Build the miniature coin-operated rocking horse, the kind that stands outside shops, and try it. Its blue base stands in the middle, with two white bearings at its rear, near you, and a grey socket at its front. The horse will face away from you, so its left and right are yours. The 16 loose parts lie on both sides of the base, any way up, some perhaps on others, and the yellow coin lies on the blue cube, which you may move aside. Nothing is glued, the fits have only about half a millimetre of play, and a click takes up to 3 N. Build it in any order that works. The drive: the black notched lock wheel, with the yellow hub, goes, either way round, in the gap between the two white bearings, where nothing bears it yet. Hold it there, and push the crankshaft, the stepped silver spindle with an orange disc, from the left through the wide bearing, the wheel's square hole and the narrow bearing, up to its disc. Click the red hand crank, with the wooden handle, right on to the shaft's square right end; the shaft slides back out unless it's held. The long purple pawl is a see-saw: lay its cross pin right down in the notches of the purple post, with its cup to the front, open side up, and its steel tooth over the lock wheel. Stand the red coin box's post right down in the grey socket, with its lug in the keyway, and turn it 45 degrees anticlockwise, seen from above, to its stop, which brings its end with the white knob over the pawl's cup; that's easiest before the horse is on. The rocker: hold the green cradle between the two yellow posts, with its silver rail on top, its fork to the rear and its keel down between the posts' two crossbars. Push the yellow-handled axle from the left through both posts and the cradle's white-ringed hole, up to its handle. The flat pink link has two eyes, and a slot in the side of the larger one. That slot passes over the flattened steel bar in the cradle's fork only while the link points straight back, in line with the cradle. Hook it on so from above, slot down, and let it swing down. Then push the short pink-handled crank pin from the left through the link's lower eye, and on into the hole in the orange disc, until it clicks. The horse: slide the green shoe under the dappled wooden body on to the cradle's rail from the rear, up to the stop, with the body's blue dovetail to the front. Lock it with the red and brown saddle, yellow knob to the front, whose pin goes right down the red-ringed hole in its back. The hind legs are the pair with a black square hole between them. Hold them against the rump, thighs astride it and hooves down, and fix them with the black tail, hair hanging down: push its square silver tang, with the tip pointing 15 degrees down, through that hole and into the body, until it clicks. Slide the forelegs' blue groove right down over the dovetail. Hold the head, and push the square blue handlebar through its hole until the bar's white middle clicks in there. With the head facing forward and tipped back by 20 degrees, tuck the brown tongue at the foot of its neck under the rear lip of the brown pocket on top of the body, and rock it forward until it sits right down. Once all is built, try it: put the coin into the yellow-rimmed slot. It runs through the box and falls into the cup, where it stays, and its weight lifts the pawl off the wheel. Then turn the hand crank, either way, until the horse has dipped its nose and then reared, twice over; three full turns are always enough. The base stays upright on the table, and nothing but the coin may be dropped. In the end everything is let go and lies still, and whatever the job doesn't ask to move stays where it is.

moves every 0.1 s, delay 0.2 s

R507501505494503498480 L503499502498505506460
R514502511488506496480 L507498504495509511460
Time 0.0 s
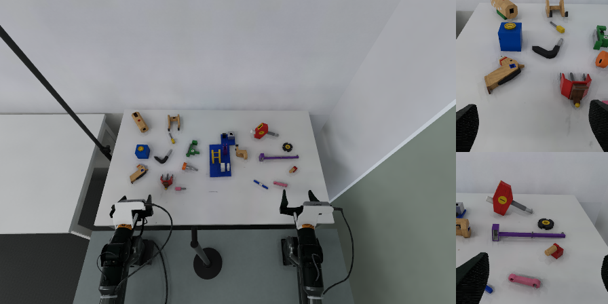C560 R566705326504525597600500495094 L418717323497543590600497504094

R517501518484506494489 L509498507494513516462
R517491524486505493500 L510493509495514518482
R513488530488502492500 L511487513498515517494
R510490534488500492500 L511485514499515516500
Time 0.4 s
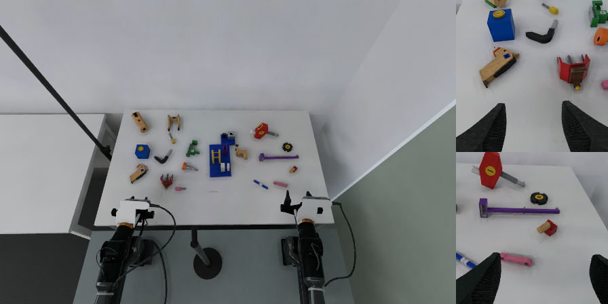C560 R570712329510545589599495491075 L420720323501552585599512491043

R508494539489498493500 L512486515499515515500
R507495544491497494500 L512487516499516515500
R506495548494496494500 L512487517500515515500
R507495551497495495500 L511487517500515514500
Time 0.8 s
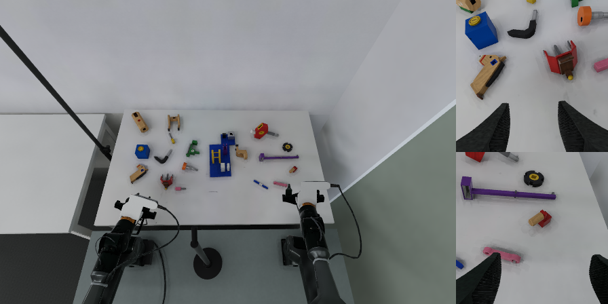C560 R573716338512561578599487495075 L423720325506559581592528472043

R507492543500496496500 L509487515502511510500
R509491544503497497500 L509488514502511509500
R512492546504497498500 L509489514501511509500
R513491550505496498500 L510489515501511509500
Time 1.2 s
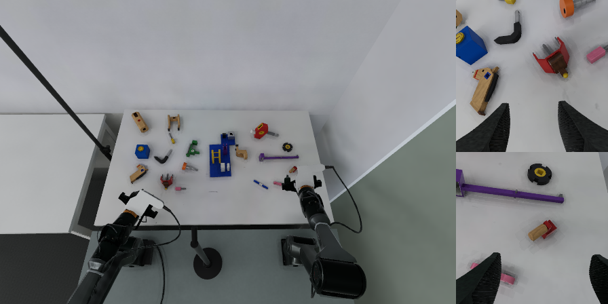C560 R574720350509568573599484502075 L425719328509563577582539458043

R513492551506496499500 L511489516501511509500
R514492551507497501500 L512489516501511508500
R515492551508498502500 L512490516501511508500
R513487539508500501500 L509490513502508505500
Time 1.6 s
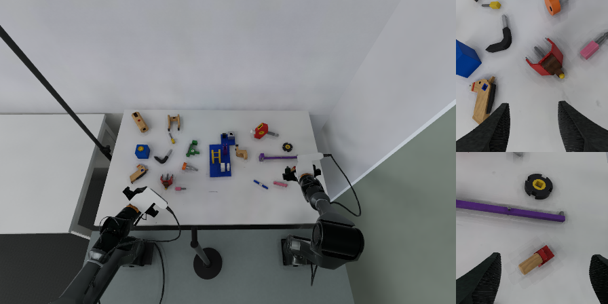C560 R577724363506569572599485507075 L428719330511568573571546447043

R510489538508498503500 L510490514502509505500
R508493541507497505500 L511491515501510506500
R508495544507497507500 L513491516501511506500
R503499542506496507500 L515492518500513508500
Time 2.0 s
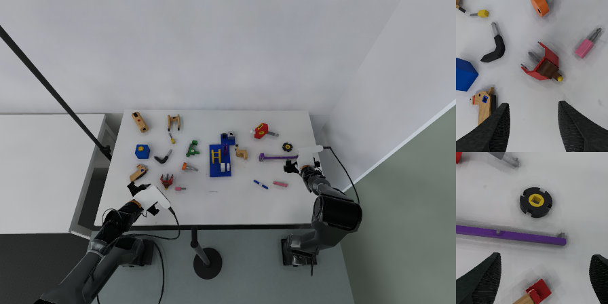C560 R579729373500568573599490509075 L430719333513571569560550438043

R500502538504496508500 L517492520500515510500
R498498532504497506500 L519493522499516511500
R498492527505498503500 L519493523499517512500
R502483521506500500500 L519495524499518512500
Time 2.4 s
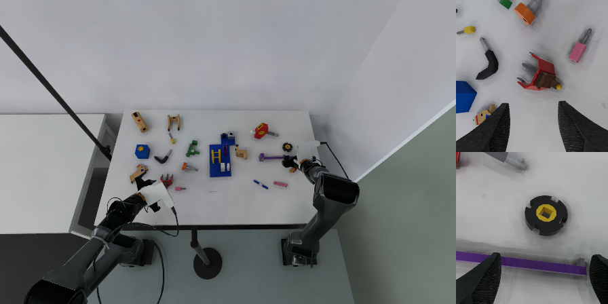C560 R576738382488570570599501516075 L434719337515575564543553427043

R504477517507501498500 L519496523499518512500
R506475514507502498500 L519497524499519512500
R506475513506502498500 L519497524498518511500
R506475513506502498500 L519498525498519512500
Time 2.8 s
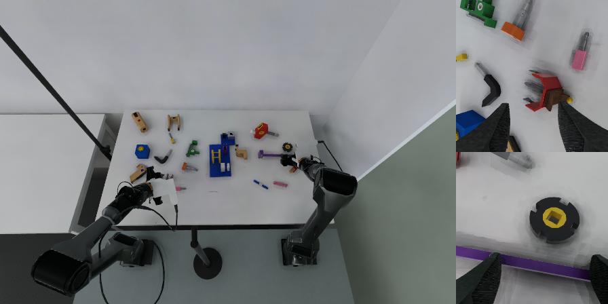C560 R576740385486570570599503517075 L439721344516581557517555418043

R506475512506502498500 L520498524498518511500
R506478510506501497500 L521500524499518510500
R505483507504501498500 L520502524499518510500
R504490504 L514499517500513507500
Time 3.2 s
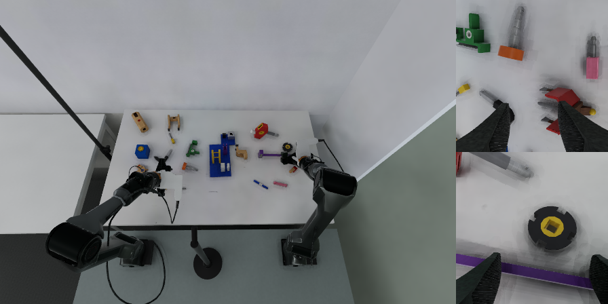C560 R576737387487568573599502516075 L445723352516585550491551415043

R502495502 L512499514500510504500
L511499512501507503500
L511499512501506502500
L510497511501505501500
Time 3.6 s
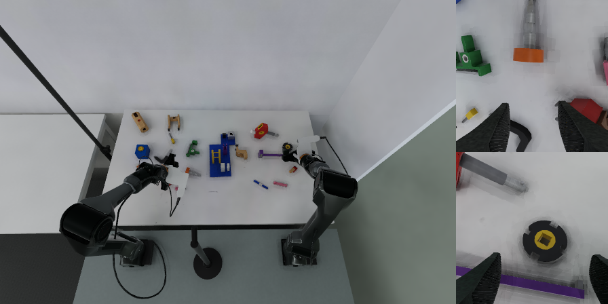C560 R577735388488566574599500516075 L448727357515588545474547416043

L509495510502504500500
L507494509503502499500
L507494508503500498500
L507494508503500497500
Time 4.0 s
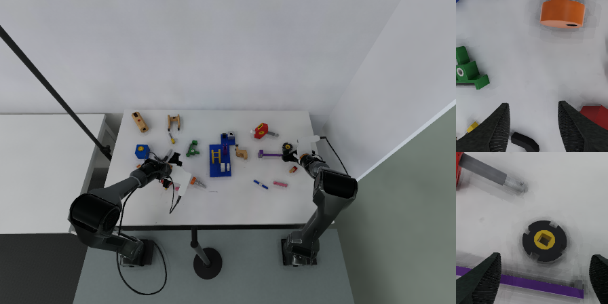C560 R577734388488566574599500516075 L450730360514590542467544417043

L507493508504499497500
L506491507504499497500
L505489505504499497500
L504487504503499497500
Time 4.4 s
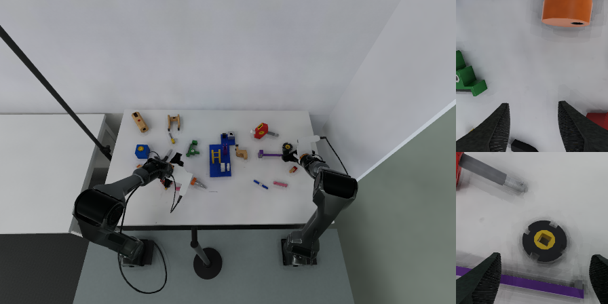C560 R577734388488566574599501515075 L450732361515590542467545417043

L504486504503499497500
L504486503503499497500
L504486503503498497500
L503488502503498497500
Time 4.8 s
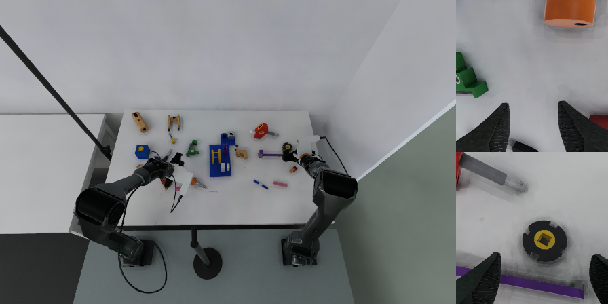C560 R577734388488566574599501515075 L451732361515589542466545417043

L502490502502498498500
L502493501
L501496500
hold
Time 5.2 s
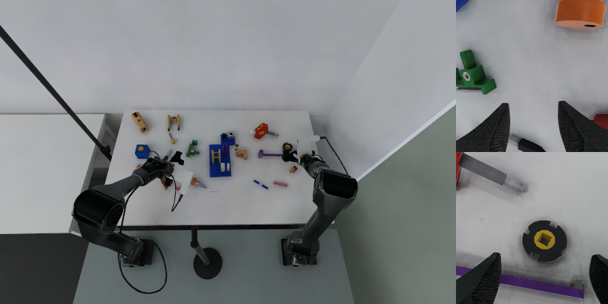C560 R577734388488566574599500516075 L451730362516588545469547418043

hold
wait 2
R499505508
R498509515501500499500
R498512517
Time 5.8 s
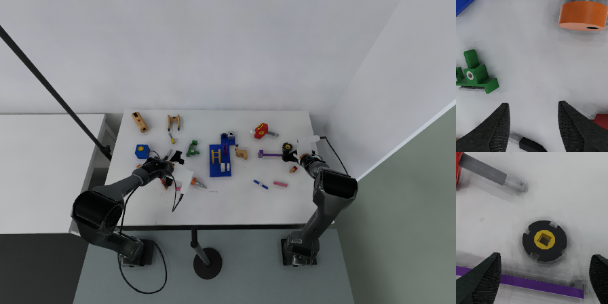C560 R577734388488566574599500516075 L452729362516588545469547418043

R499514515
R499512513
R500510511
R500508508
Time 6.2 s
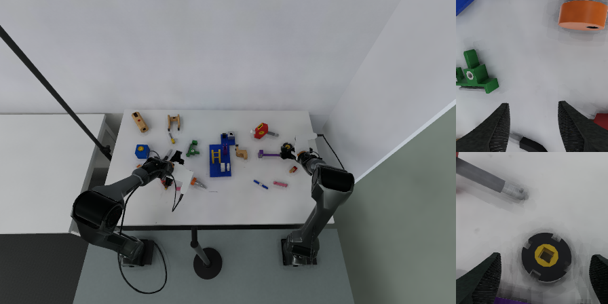C560 R576738394488566574599500516075 L452729362516588545469547418043

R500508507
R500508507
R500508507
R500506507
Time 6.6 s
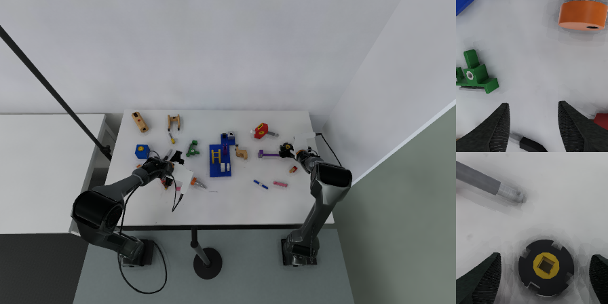C560 R576740396488566574599500516075 L452729362516588545469547418043

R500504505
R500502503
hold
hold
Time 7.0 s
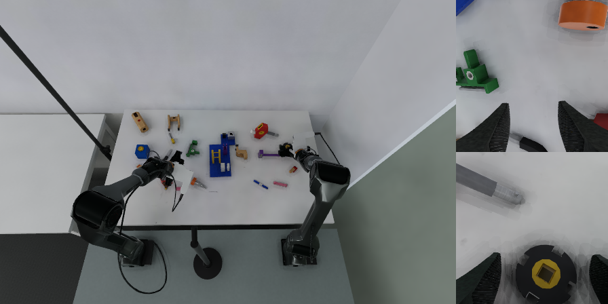C560 R576741398488566574599500516075 L452729362516588545469547418043

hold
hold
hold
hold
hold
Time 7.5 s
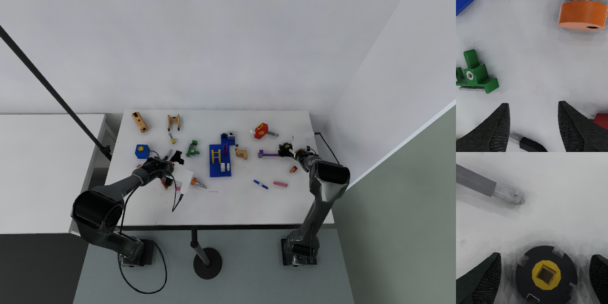C560 R576742398489566574599500515075 L452729362516588545469547418043

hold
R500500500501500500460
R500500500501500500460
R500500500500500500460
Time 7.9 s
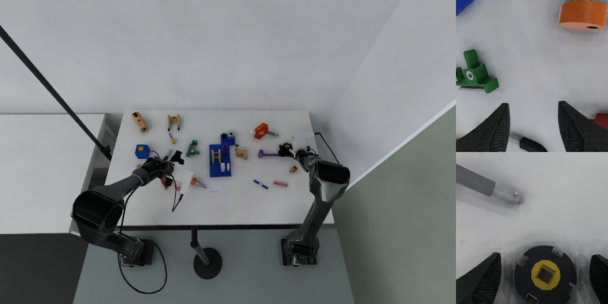C560 R576742398489566574599500515060 L452729362516588545469547418043

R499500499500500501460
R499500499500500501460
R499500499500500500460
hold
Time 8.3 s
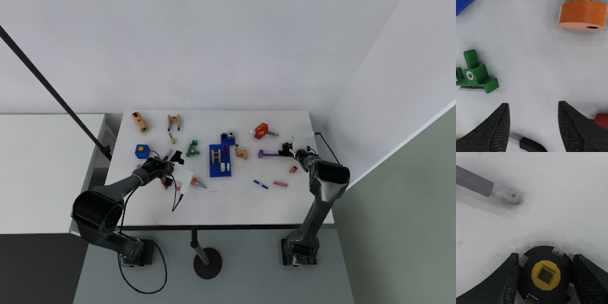C560 R576742398489566575599499515047 L452729362516588545469547418043

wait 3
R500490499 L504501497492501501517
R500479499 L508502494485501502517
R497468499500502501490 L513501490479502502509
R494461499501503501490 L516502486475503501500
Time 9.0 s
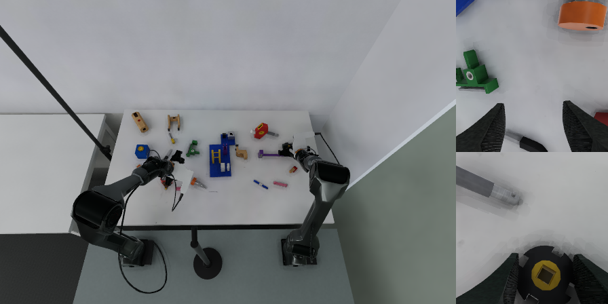C560 R576740398489566575599500514047 L452728362515590540468543416059

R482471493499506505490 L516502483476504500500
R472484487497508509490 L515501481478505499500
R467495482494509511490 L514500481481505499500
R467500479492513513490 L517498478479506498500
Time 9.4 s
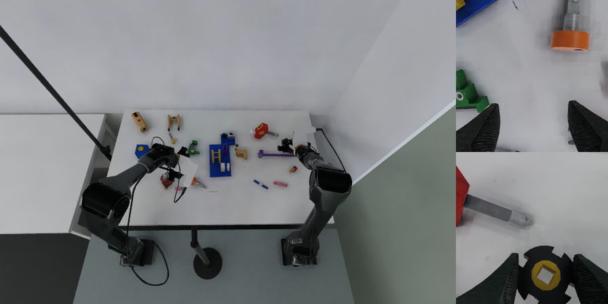C560 R570730396488565575599505512047 L457727360515597519465523409059

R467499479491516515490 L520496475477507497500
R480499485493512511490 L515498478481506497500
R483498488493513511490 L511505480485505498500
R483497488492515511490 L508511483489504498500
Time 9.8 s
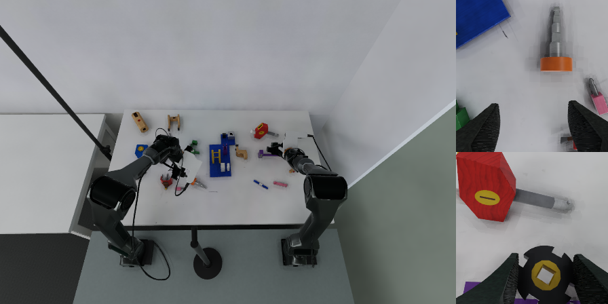C560 R557729390488569572598520498047 L462725357518598502461509408059

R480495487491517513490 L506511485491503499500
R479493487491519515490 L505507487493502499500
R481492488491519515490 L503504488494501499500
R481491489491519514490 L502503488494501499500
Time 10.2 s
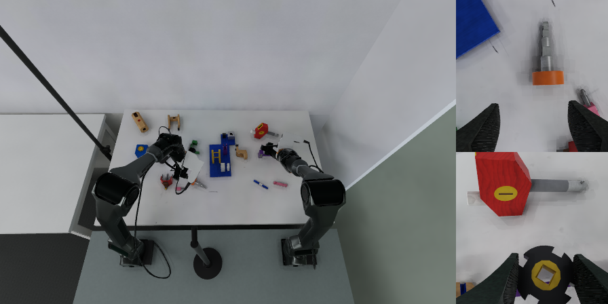C560 R551727387489572568593532481047 L464727356518598497459505409059

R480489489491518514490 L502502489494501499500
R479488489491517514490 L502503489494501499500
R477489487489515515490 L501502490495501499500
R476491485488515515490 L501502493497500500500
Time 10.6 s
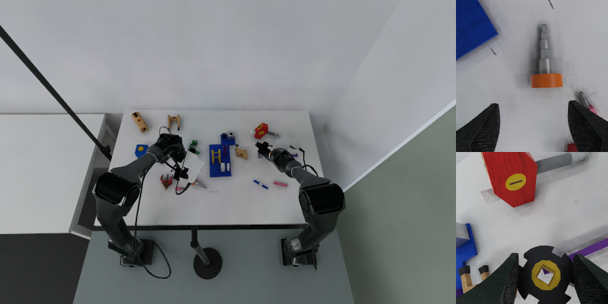C560 R543724383490576564580545459047 L464727355519598495458504409059

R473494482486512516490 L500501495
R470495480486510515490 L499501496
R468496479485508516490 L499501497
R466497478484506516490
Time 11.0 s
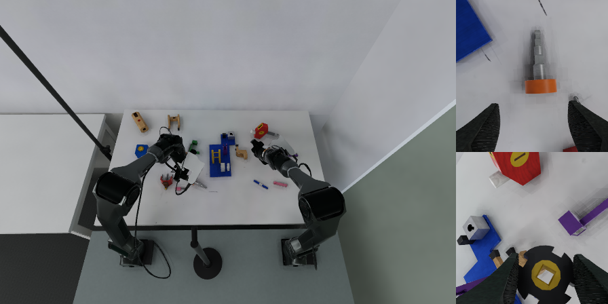C560 R534721378484582556561552441047 L464727353519598493458502409059

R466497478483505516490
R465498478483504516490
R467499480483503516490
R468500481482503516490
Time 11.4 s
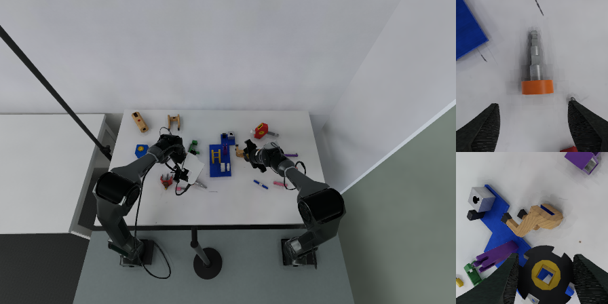C560 R523719371472585544545553428047 L464728353519598493458501409059

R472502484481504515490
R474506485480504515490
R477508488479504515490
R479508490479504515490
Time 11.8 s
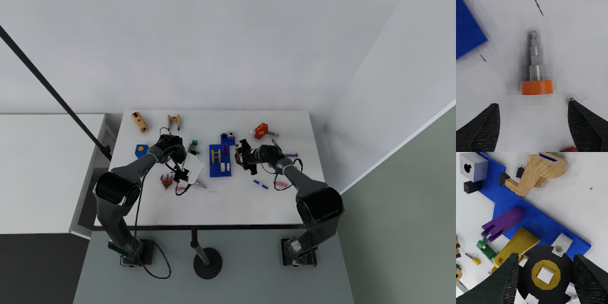C560 R514717368458584534530548417047 L464728353519598492458501409059

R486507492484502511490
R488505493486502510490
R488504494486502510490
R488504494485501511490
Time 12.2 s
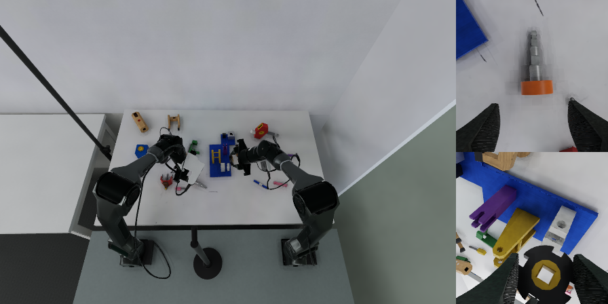C560 R509719367449582525518539410047 L464728353519598492458501409059

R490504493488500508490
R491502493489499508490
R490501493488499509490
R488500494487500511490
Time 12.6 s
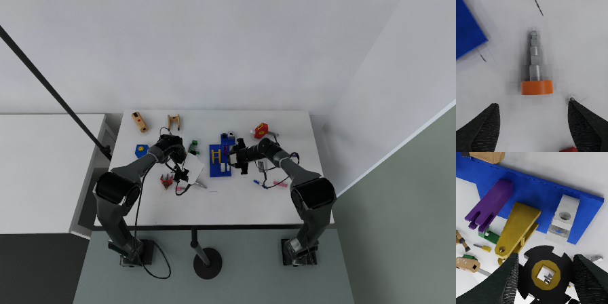C560 R506719368444580522510533406047 L464728353519598492458501409059

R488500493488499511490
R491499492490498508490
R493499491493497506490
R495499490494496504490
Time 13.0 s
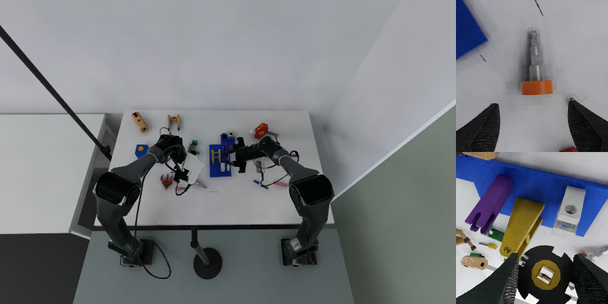C560 R505720370439576520504528404047 L464728353519598492458501409059

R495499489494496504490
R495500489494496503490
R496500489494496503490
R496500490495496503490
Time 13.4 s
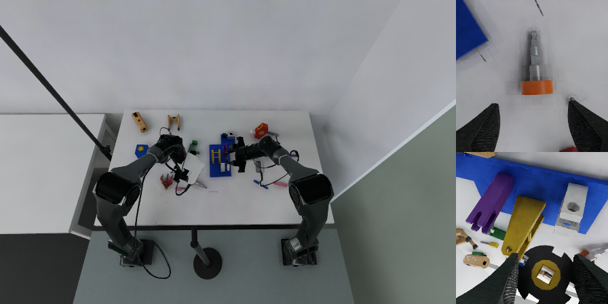C560 R504720370438576519503527404047 L464728353519598493458501409059

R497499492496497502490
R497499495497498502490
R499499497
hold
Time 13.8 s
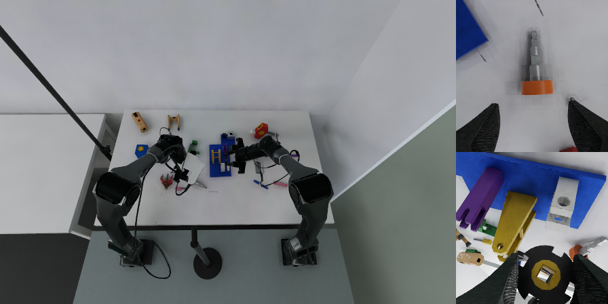C560 R503719368436575515505523403047 L464728353519598493458501409059

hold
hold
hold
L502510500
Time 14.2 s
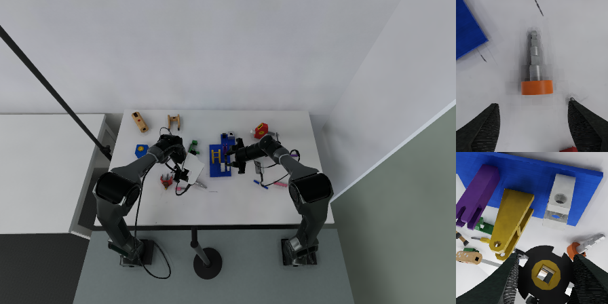C560 R503719367435575514505522403047 L464728353519598493458501409059

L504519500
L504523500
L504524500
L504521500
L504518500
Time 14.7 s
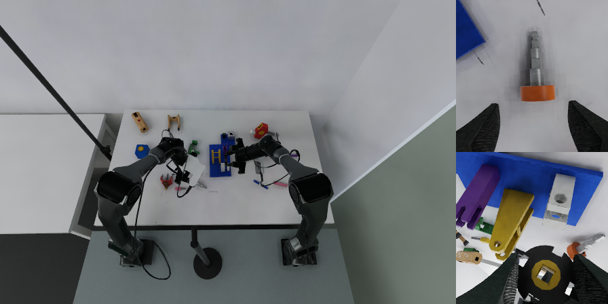C560 R503719367435575514505522403047 L465732352518598493459502409059

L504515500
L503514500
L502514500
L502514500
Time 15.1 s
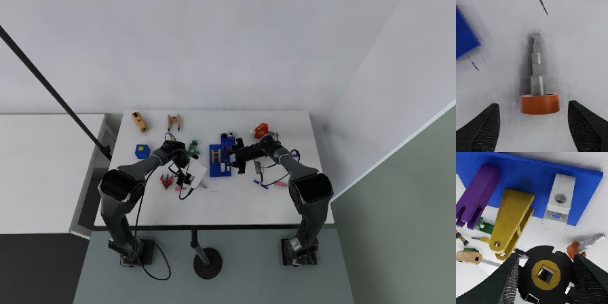C560 R503719367435575514505522403047 L466736352519598494459502409059

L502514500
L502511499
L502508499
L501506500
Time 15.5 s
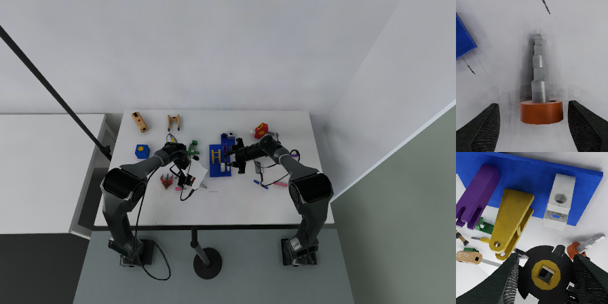C560 R503719367435575514505522403047 L466739352519598494459502409059

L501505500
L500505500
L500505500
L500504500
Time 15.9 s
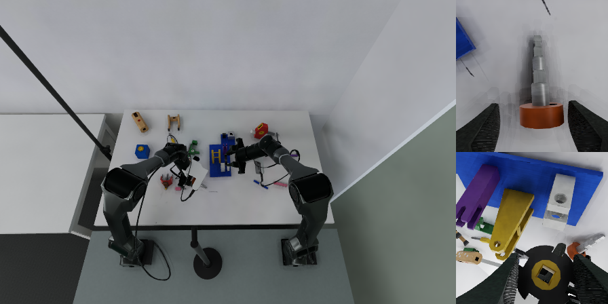C560 R503719367435575514505522403047 L466740352519598493459502409059

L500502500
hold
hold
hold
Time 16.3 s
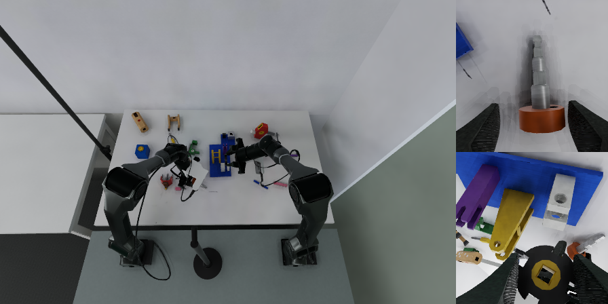C560 R503719367435575514505522403047 L467740352519598493458501409059

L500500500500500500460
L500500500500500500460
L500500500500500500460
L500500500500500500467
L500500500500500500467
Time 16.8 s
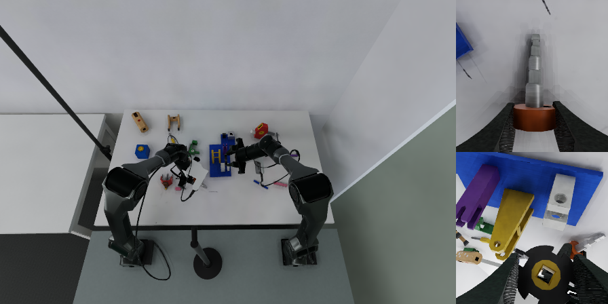C560 R503719367435575514505522403047 L467740352519598493458501409034

L500500500500500500467
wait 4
R500508500496500499490 L499490500
R500516500492500499490 L499480500
R500517500492500499490 L500472502500497499490
R501515500494500499490 L502466504502494497490
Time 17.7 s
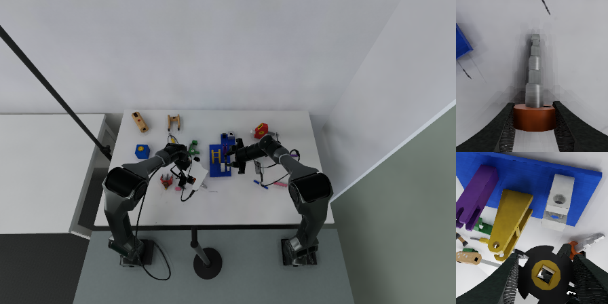C560 R503721367435575511505519402047 L467740351519598492458500409034

R501509500 L503475509504488494490
R501504501 L503486513505484492490
L504495516505481490490
L505499517506480488490
